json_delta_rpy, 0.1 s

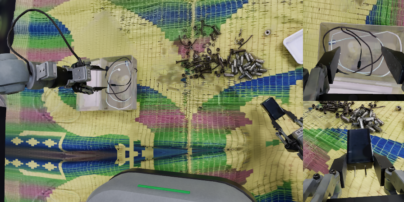R 260 -321 81, 66 48 -57, 59 -81 0, 37. L 379 221 170, 5 -37 -93, -99 -10 -1, 59. Camera 284 -198 850, 2 34 -94, 0 -94 -34

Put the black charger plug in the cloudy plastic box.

{"right": {"position": {"x": 3.1, "y": 11.8, "z": 9.2}, "rotation": {"roll": 0.1, "pitch": -0.4, "yaw": 3.0}, "grip": 0.00}, "left": {"position": {"x": -1.8, "y": -12.3, "z": 0.0}, "rotation": {"roll": 0.3, "pitch": 0.0, "yaw": -0.8}}}
